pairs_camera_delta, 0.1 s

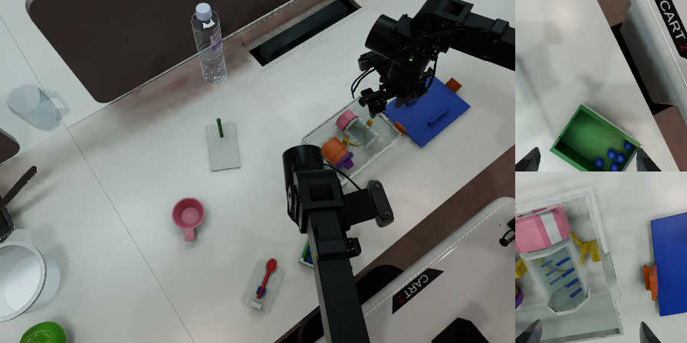R 284 -139 763, 3 40 92, 91 -38 14, 63. L 157 104 639, 49 30 82, 18 89 -43, 61. Camera 772, 0 -37 -93

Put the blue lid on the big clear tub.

R: position x=+36 y=-15 z=+7 rotation rx=+0.4 ry=+6.9 rz=+18.3 grip=+9 | L: position x=+0 y=+0 z=+0 rotation rx=-0.1 ry=+0.0 rz=+0.0 grip=+1
